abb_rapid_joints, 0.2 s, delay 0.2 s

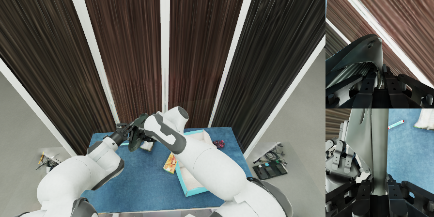R joints 13 -4 17 -124 53 134 -42, 473 137 359, 5 68 -74, -9 -73 -68, 15. L joints 1 -14 6 -149 -127 126 -35, 565 197 368, 84 -54 -6, 43 59 68, 7. Camera -42 -16 1154, 69 3 -73, 3 -100 -2
T_ROB_R: MoveAbsJ [13.4,-4.3,16.6,-124.5,53.3,133.9,-42.3], vmax, fine, tool0;
T_ROB_R: g_MoveTo 14.9;
T_ROB_L: MoveAbsJ [1.5,-13.7,5.9,-149.4,-127.4,125.8,-34.8], vmax, fine, tool0;
T_ROB_L: g_MoveTo 7.0;

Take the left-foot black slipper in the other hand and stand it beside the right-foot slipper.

T_ROB_R: MoveAbsJ [13.5,-4.6,16.7,-124.7,53.4,133.8,-42.3], vmax, fine, tool0;
T_ROB_R: g_MoveTo 0.0;
T_ROB_L: MoveAbsJ [1.2,-13.0,6.1,-149.0,-127.1,125.4,-34.8], vmax, fine, tool0;
T_ROB_L: g_MoveTo 0.0;
